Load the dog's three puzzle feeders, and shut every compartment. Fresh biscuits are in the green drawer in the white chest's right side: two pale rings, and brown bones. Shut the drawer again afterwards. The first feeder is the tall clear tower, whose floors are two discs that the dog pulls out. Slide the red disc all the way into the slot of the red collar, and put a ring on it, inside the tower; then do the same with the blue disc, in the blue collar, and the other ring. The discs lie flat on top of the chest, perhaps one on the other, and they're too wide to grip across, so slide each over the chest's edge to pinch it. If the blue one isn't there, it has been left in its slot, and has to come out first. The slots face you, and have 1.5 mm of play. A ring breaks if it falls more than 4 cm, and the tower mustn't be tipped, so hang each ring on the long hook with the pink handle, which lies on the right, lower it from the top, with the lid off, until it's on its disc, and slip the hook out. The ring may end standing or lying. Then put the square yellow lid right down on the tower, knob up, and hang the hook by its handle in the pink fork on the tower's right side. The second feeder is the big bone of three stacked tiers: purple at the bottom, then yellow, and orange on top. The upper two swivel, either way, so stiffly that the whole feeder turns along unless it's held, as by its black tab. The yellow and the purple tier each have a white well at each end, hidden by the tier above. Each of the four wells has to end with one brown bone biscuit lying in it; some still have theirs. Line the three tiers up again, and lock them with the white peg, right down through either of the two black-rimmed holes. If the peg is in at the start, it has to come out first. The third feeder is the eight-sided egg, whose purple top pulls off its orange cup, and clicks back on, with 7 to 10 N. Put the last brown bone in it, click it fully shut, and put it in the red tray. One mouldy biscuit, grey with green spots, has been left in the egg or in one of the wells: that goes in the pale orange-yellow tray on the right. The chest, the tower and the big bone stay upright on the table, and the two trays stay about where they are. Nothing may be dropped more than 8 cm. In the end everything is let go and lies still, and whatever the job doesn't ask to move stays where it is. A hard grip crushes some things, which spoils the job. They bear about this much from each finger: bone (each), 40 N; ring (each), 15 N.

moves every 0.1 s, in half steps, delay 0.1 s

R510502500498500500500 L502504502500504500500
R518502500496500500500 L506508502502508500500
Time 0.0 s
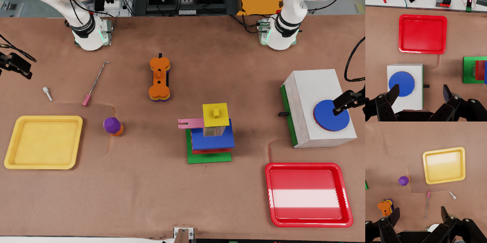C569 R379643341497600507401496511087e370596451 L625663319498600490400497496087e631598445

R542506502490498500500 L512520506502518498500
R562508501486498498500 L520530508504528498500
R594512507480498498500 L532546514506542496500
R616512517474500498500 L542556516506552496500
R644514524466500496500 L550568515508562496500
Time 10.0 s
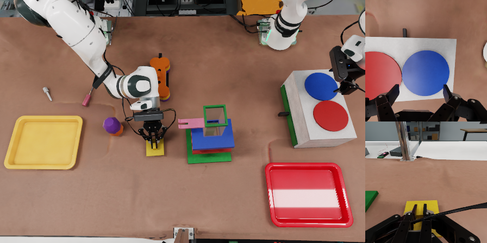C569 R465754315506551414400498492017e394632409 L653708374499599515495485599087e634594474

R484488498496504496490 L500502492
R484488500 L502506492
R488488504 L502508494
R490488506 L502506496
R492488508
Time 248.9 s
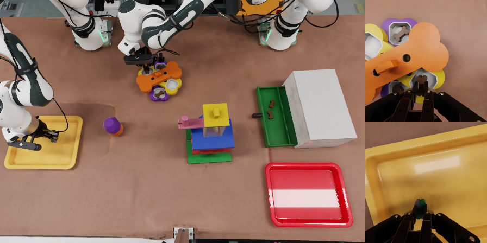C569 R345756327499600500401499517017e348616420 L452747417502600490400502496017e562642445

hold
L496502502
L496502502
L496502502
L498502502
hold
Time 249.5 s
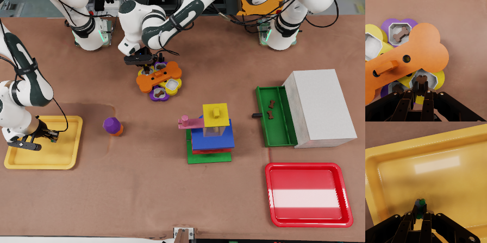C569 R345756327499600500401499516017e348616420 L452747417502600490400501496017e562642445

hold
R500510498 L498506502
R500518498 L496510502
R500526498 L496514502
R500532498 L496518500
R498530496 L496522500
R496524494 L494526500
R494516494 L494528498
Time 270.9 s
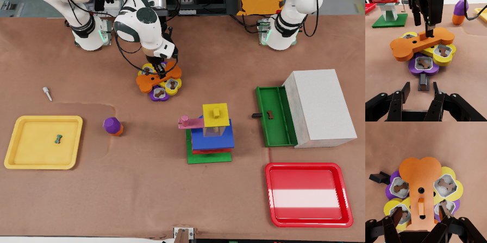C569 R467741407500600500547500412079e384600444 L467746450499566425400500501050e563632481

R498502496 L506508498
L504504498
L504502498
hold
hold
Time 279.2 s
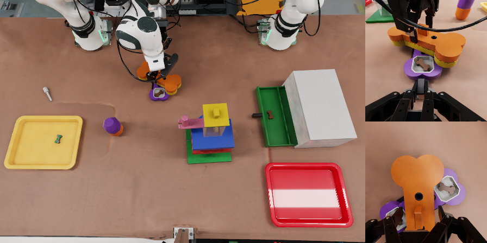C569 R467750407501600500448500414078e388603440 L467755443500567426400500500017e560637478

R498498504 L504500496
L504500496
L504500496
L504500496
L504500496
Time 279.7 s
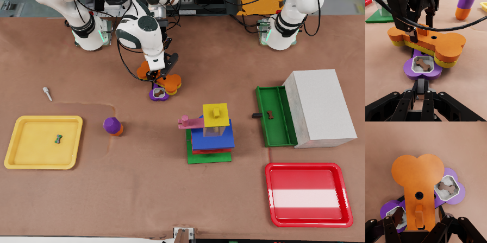C569 R467750407500600500449500414078e389603440 L467755443500567426400500500017e560637478

L504500496
R502508500 L504500496
R502514500 L504500496
R502520498 L504500496
R502520498 L504500496
R504526498 L504500496
R504530500 L504500496
R506536500 L502500496
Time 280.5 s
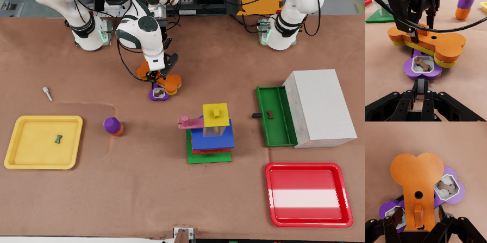C569 R466751407499600500449499414078e389603440 L467755443500567426400500500017e560637478

R508538500 L502502496
R510536500 L502502496
R512532502 L502502496
R514528500 L502500496
R514526500 L502500496
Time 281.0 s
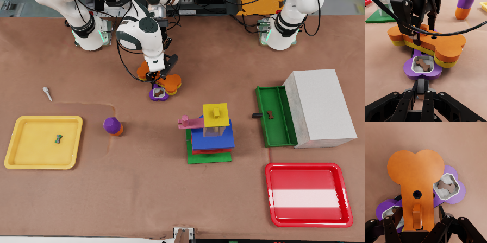C569 R466752407498600500449499414078e390604439 L467755443500567426400500501017e560636478

R514526498 L502500496
R514526498 L500500496
R512524500502500496460 L500500496
R510518502502500496460 L500500496
R508510500502500498460 L500500496
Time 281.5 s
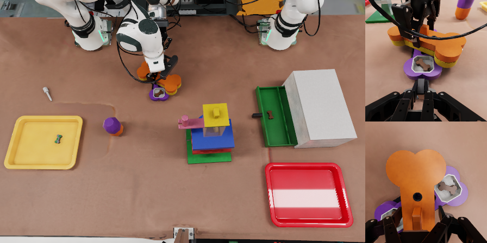C569 R467755407500600500449500414061e390605437 L467755443500567426400501501017e560636478

R506502496500500500460 L500500496
R504496498500500500460
R504496498500500500460
R504496500
R504496500
R504496500
R504496498
R504496500
R504496500
R504496500
R504496500
R504496500
R504496500
R504496500
R502496502
R502496502
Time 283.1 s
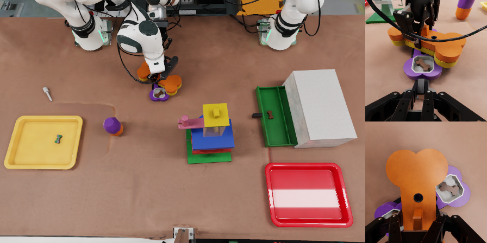C569 R467755407500600500448500414062e390606436 L468755442500567426400501500017e560636478

R502496502
R502498502500504500490
R502500502500508500490
R502500502500518500490
R502500502500528500490
R502500502500538500490
R502500502500546500490
R502500504500552500490
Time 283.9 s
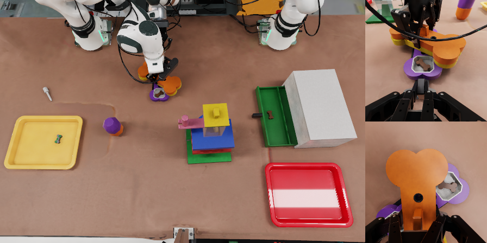C569 R467755407500600500436500423062e390606436 L468755442500567426400501500017e560636478

R502500504500556498490
R500500504500558498490
R500500504500558498490 L496498502
R498500504500558498490 L496498502
R498500504500558498490 L496498502
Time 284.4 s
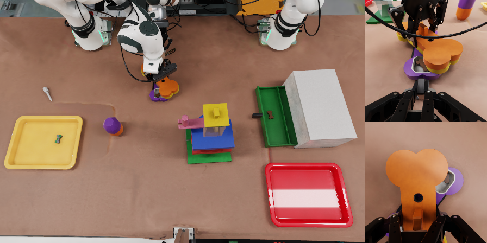C569 R467755407499600500415499447062e391606437 L468755442501567425400501500017e560636478

R498500504500560498490 L496500502
R498500504500560498490 L496500504
R498500504500560498490 L496500504
R498500504500558498490 L494500504
R498500504500558496490 L494500504
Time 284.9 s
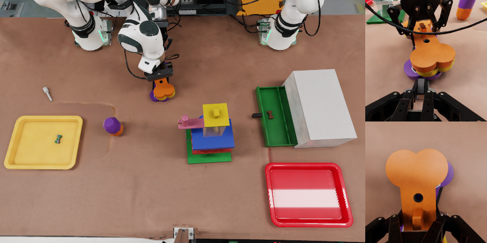C569 R467755407499600500403499478062e392605438 L468755442501567425400501500017e560636478

R498500504500558496490 L494500504
R496500504500552496490 L494500504
R496500506500546496490 L494500504
R496500506498532496490 L494500504
R496500506498522496490 L494500504
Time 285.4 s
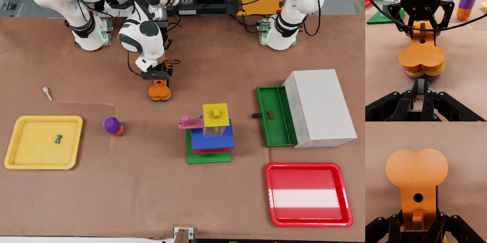C569 R468755406499600501400499505062e393605439 L468755441501566425400501500017e560636478

R496500506498514496490 L494500506
R494500506500510496490 L494500506
R494500506500510496490 L494500506
R494500506500510496490 L494500506
R494500506500510496490 L494500506
R494500506500508496490 L494500506
R494496506500506496490 L494500506
R494494506500504496490 L494500506
R494494506500496496490 L494500504
R494494506500488496490 L494500504
R494494506500480496490 L494500504
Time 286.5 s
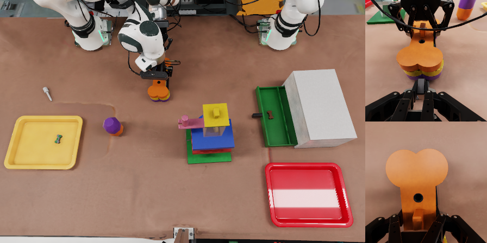C569 R468755406499600501400499506062e393605439 L468755441501566425400501500017e560636478

R494494506500472496490 L494500504
R494494504500476496490 L496502504
R492494504500484496490
R492494502500490498490
R490494502500492498490
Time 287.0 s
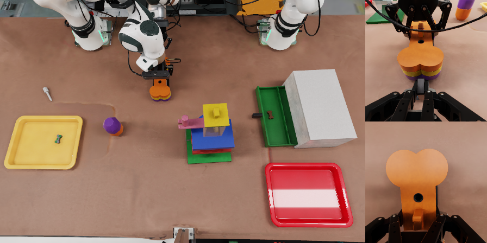C569 R468755407499600501400499497062e393605439 L467755442500567425400501500017e560636478

R490494502500492498490
R490494502500492498490
R490494502500494498490
R492494502
R492494502
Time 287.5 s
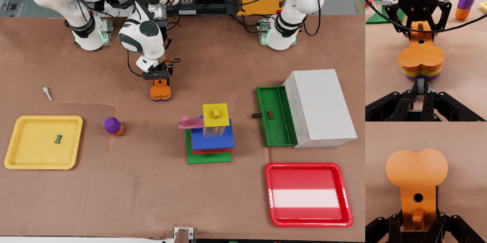C569 R468755407500600502400500494062e393605439 L467755442500567425400501500017e560636478

R492494502
R492494500
R494494500
R494494498 L502504496
R496494496 L504504496
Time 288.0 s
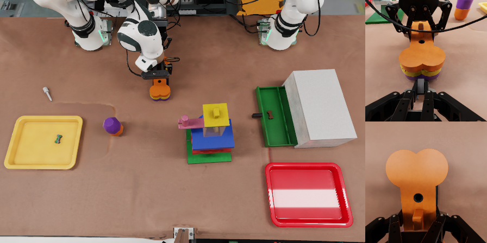C569 R467755408500600501400500494062e393605440 L467755443499567425400500501017e560636478

R498494496 L504504494
R500494494 L506504494
R500494494 L506504494
R500494496 L506504494
R500496496 L506504496
L506504498
L506504500
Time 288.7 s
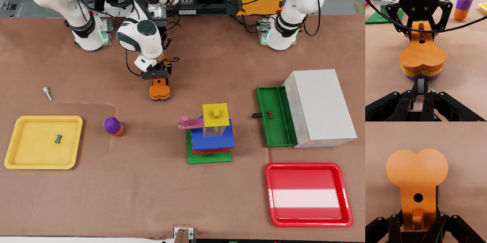C569 R467755407500600501400500494062e393604441 L466754442499566425400500501017e560636478

L506504500
L506506500
R500500502500504500490 L506506500
R500502502500508500490 L506506500
R500502502500514500490 L506506500
R500502502500520500490 L506506500
R500502502500518500490 L506504500
R500502502500516500490 L506504500
R500502502500514500490 L506504500
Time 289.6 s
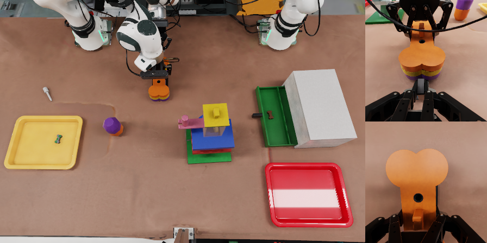C569 R467755407500600500400500497062e393604441 L467755442499566425400500501017e560636478

R502500502500512500490 L506502500
R502500502500512500490 L504502502
R502500502500508500490 L504502502
R502500502500506500521 L504502502
R502500502500502500521 L504502502
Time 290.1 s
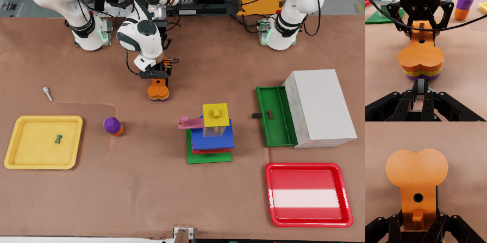C569 R467755407500600500400500502064e393604442 L467755442499566425400500501017e560637478

R502500502500500500520 L504500502
R502502502500498500516
R494510502 L502498502
R488520502 L502498502
R488524500 L502498502
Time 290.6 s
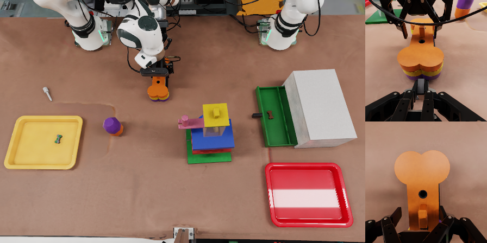C569 R468752408500600498400500502082e392603443 L467755442500566425400501501017e560637478

R492520498 L502498502
R496518496 L502498502
R502514496 L502498502
R506512496 L502498502
R510508496 L502498502
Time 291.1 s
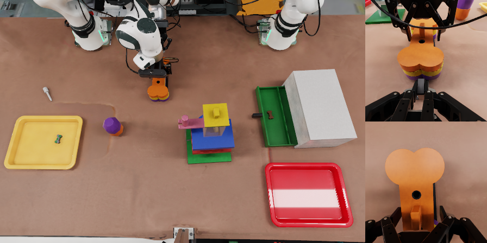C569 R465755408499600500400499503082e392604442 L467755442500566425400501501017e560637478

R512488496 L502498502
R514470496 L502498502
R510438496 L502498502
R504410500 L502498502
R488366494 L502498502
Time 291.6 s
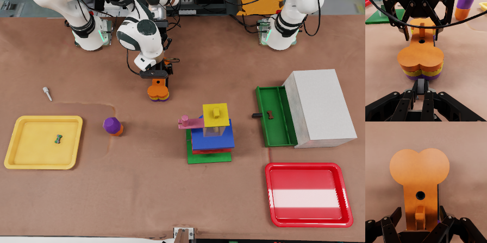C569 R469750407501600504400501502082e390602447 L467755442500566425400501501017e560637478

R476332490494500502500 L502498502
R428342463494498502500 L502498502
R383366437496496502500 L502498502
R345408416500494502500 L502498502
R323446406502494502500 L502498502
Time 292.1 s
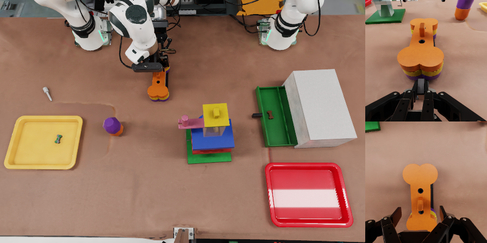C569 R459728399502600505400502499082e384596459 L467755442500566425400501501017e560637478

R319468406506496502500 L502498502
R325476412508496500500 L502498502
R331476420508494498500 L502498502
R337472426506492496500 L502498502
R337468440504492494500 L502498502
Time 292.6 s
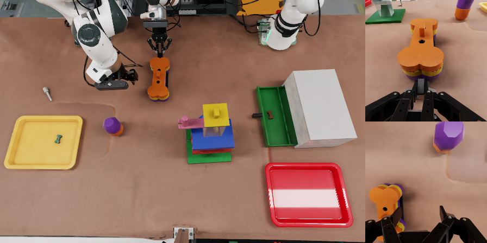C569 R422726377503599511400503494082e377595462 L467755442500566425400501501017e560637478

R337466448502490492500 L502498502
R336468466498490490500 L502498502
R334470478494488490500 L502498502
R332474498490488488500 L502498502
R332478516488488486500 L502498502
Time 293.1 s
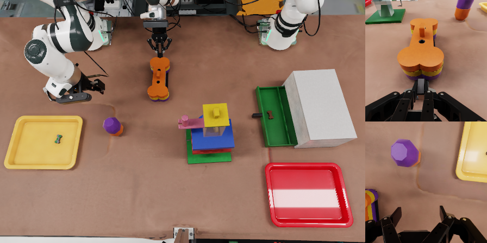C569 R389725368509599511402510486082e372594462 L467755442500566425400501501017e560637478

R334484534484486484500 L502498502
R336486542480486484500 L502498502
R343490552476486484500e471494582 L502498502
R349492558474486484500e471496580 L502498502
R355494564472486482500 L502498502
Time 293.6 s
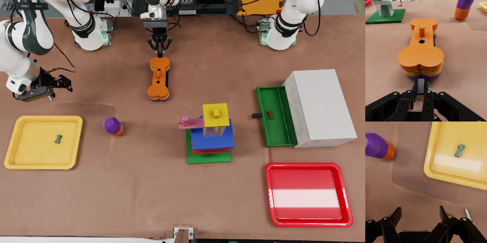C569 R355726373518598502405518474082e366594467 L467755442500566425400501501017e560637478

R363494566472486480500 L502498502
R367494564470486482500 L502498502
R367496562470488482500 L502498502
R373500559466488484500 L502498502
R379506557466486484500 L502498502
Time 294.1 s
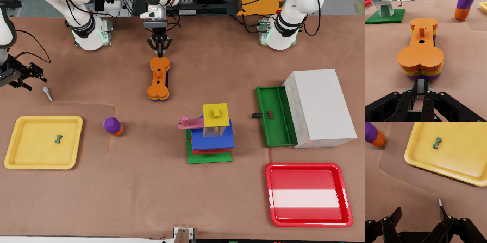C569 R328727384529595489410523463082e361594472 L467755442500566425400501501017e560637478

R397522563460486488468 L502498502
R411538565456486493468 L502498502
R447558569450488499468 L502498502
R475574570446490505485 L502498502
R505586558452494507500 L502498502
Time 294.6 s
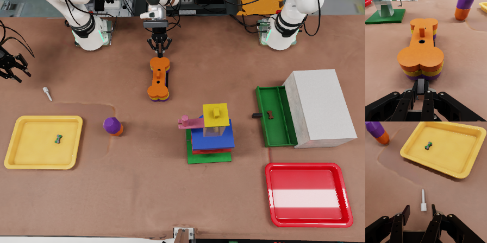C569 R310733396535586462415512449050e355595472 L467755442500566425400501501017e560637478

R524590542460494506500 L502498502
R532590512478496504500 L502498502
R530590488492496504500 L502498502
R524566482 L502498502
R516542484506494500500 L502498502
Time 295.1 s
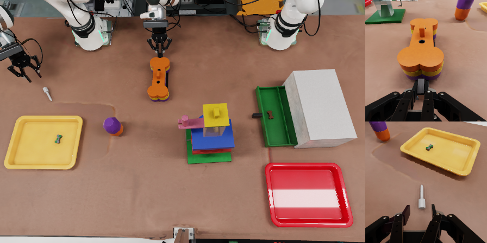C569 R314749401532579447415499447050e352596461 L467755442500566425400501501017e560637478

R506518486504496498500 L502498502
R502500482 L502498502
R504492482 L502498502
R506492484 L502498502
R508494490 L502498502
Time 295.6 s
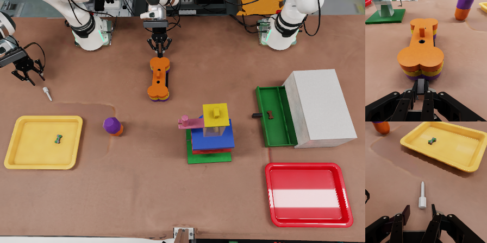C569 R314751399533579448416500446050e351598453 L467755442500566425400501501017e560637478

R506496494 L502498502
R504498496 L502498502
R504498498 L502498502
L502498502
L502498502
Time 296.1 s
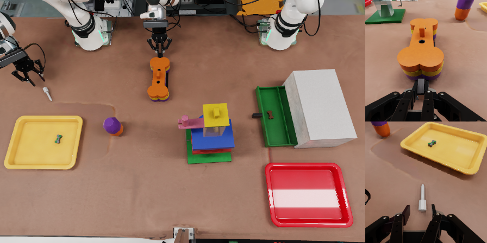C569 R314751399533579448416500446050e351598453 L467755442500566425400501501017e560637478

L502498502
L502498502
L502498502
L502498502
L502498502
R504510494 L502498502
R506522490 L502498502
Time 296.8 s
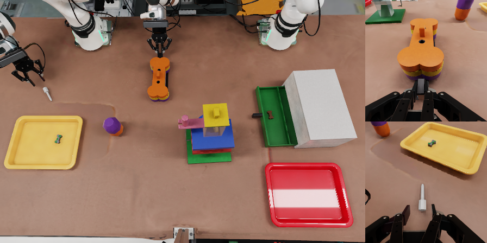C569 R314751398533578448415500447050e351598452 L467755442500566425400501501017e560637478

R510536486 L502498502
R510550488 L502498502
R510558490508496500500 L502498502
R506560492508494502500 L502498502
R500554492508494502500 L502498502
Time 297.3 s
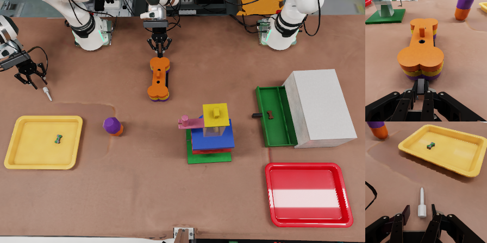C569 R317754395533577445415499448050e352600446 L467755442500566425400501501017e560637478

R498546494508496502500 L502498502
R496534498506496500500 L502498502
R496524500 L502498502
R496518502 L502498502
R496516502 L502498502
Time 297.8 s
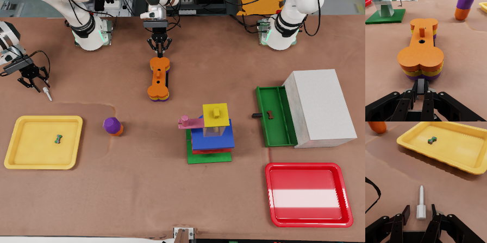C569 R317759394534578447416500446050e352603438 L467755442500566425400501501017e560637478

R498514502 L502498502
R498514502 L502498502
R498512502502500500460 L502498502
R498508502502500500460 L502498502
R496502502500500500460 L502498502
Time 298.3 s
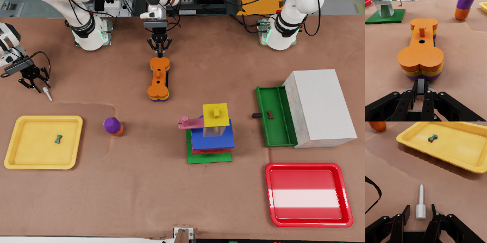C569 R317761394534579449416501446026e351604436 L467755442500566425400501501017e560637478

R498498502500500500467 L502498502
R498496500498502500480 L502498502
R500496500498502500480 L502498502
R500496500498500500480 L502498502
R502496500 L502498502
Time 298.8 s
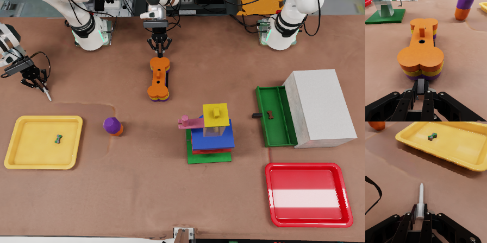C569 R316761394533579449416500446019e351604435 L467755442500566425400501501017e560637478

R502496500 L502498502
R504496500 L502498502
R504496500 L502498502
R502482500502502498490 L502498502
R502466500506504496490 L502498502
R502434500512506494490 L502498502
R502402500518510490490 L502498502
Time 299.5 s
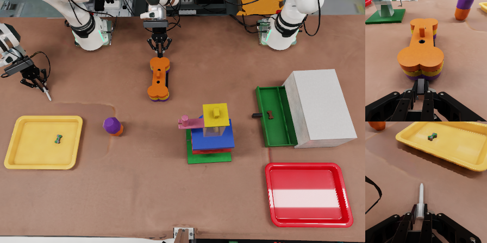C569 R316759396535581453416505446019e352602443 L467755442500566425400501501017e560637478

R504358494522516488490 L502498502
R512326488524520488490 L502498502
R544310479528528486490e539458790 L502498502
R574304473532532484490e559480767 L502498502
R610334467538534486490e566494711 L502498502
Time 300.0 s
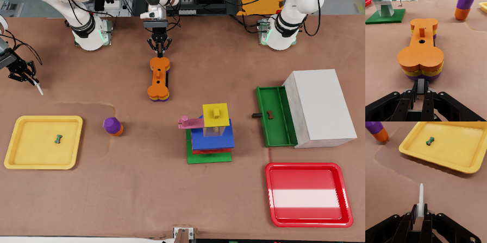C569 R319735393539585465413523457019e356595468 L467755442500566425400501501017e560637478

R640364462546536485490e570502651 L502498502
R662406460550534487490e559504593 L502498502
R672444462550530491490 L502498502
R668472464548528493490 L502498502
R658486468546526495490 L502498502
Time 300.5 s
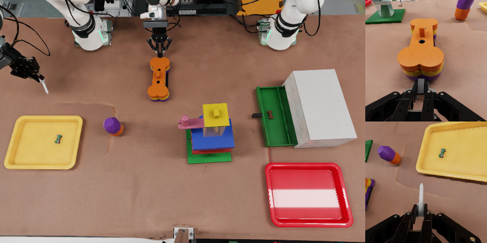C569 R345719384543588480410539480019e363594484 L467755442500566425400501501017e560637478

R654488470546526493490 L502498502
R654482466544526493490 L502498502
R656480466544528493490 L502498502
R658482466546528493490 L502498502
R660490474548528495490 L502498502
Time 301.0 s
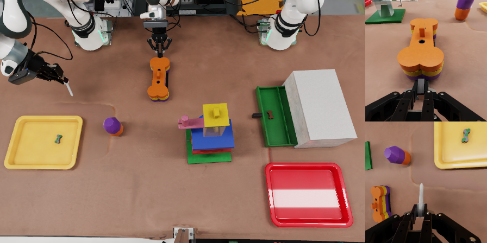C569 R374716381544590498410544504019e367594481 L467755442500566425400501501017e560637478

R660494478550528495490 L502498502
R662498488550528497490 L502498502
R662500494550528499490 L502498502
R662500506550526501490 L502498502
R662500512548526501490 L502498502
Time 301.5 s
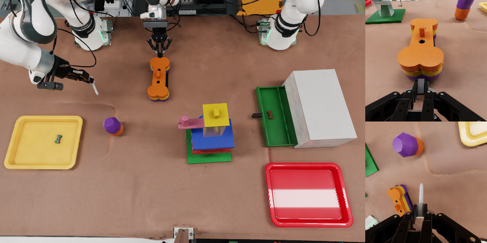C569 R404715381547587516414541531020e370594472 L467755442500566425400501501017e560637478

R660500522548526503490 L502498502
R658502528548526503490 L502498502
R656502536548524505490 L502498502
R656504538548524507490 L502498502
R656504540548524509490 L502498502
